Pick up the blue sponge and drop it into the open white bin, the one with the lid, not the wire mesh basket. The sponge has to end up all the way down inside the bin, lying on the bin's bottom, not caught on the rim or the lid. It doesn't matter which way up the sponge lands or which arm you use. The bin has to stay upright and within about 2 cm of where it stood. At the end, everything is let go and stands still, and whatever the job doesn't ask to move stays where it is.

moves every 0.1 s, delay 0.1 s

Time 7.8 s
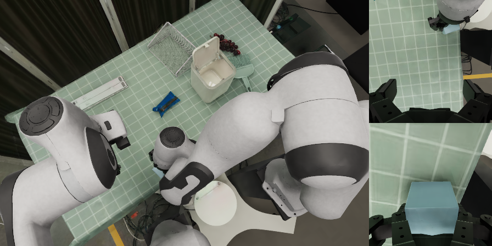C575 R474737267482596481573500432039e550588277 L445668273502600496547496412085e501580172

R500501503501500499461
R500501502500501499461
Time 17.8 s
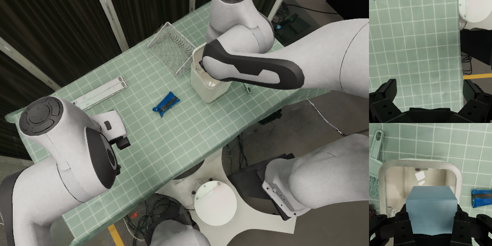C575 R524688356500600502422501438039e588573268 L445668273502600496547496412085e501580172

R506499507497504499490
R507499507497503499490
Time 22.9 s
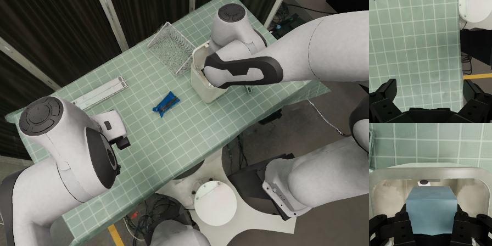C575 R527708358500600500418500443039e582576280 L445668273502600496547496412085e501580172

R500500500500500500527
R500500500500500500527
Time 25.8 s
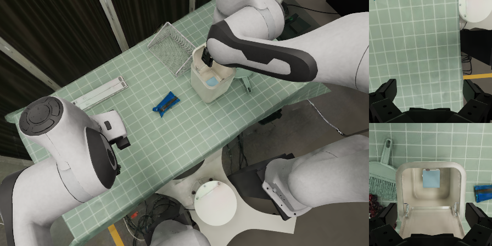C575 R527678358501600500418500442085e590573266 L445668273502600496547496412085e501580172

hold
hold
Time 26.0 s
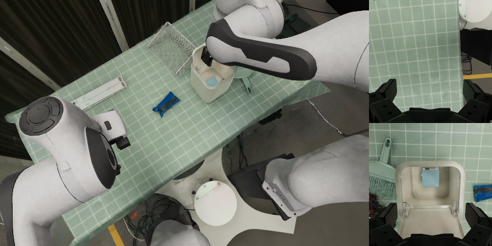C575 R527678358500600499418500442085e590573266 L445668273502600496547496412085e501580172

hold
hold
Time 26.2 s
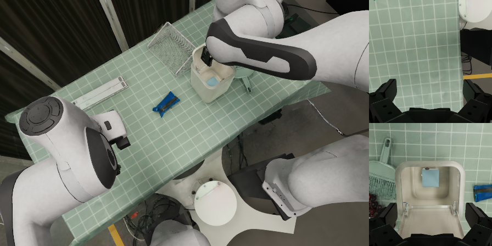C575 R527678358501600499418500442085e590573266 L445668273502600496547496412085e501580172

hold
hold
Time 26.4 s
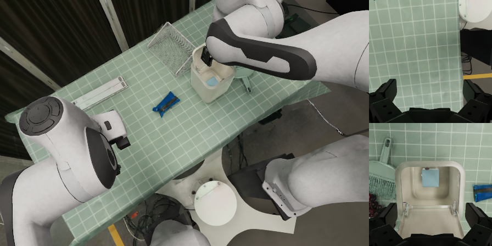C575 R527678358501600499418500442085e590573266 L445668273502600496547496412085e501580172

hold
hold
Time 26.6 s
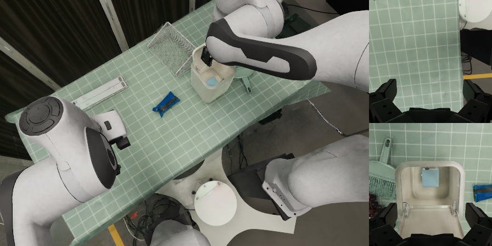C575 R527678358501600499418500442085e590573266 L445668273502600496547496412085e501580172

hold
hold
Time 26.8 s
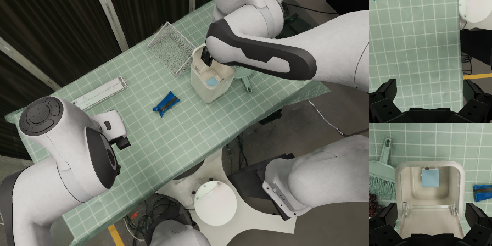C575 R527678358501600499418500442085e590573266 L445668273502600496547496412085e501580172

hold
hold
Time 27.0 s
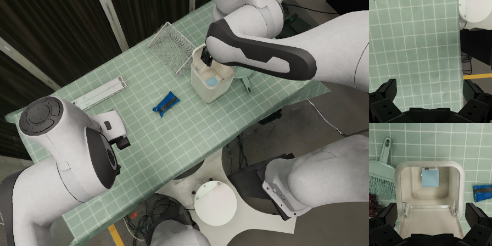C575 R527678358501600499418500442085e590573266 L445668273502600496547496412085e501580172

hold
hold
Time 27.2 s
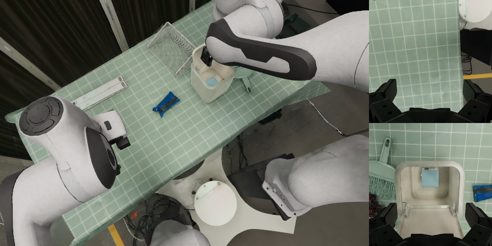C575 R527678358501600499418500442085e590573266 L445668273502600496547496412085e501580172

done
